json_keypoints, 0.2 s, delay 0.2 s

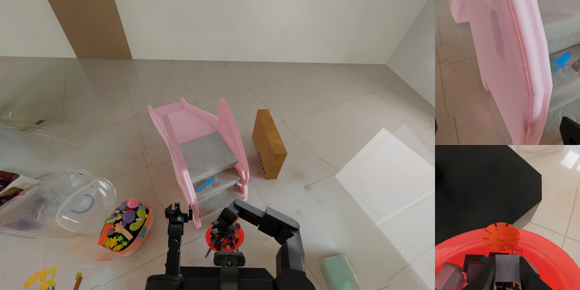R 264 44 465, -52 46 -72, 66 75 0, 19. L 449 238 467, 93 2 -36, 1 -100 -3, 99. Camera -53 45 1550, 67 -1 -75, 0 -100 1
{"right": {"points": [326.3, -11.3, 551.2, 250.5, 29.4, 465.3, 276.5, 59.0, 465.4]}, "left": {"points": [337.4, 235.4, 509.6, 450.0, 178.2, 464.8, 448.7, 297.5, 468.4]}}

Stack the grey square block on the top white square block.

{"right": {"points": [331.0, -11.2, 590.1, 258.2, 33.7, 504.6, 278.3, 56.1, 504.5]}}
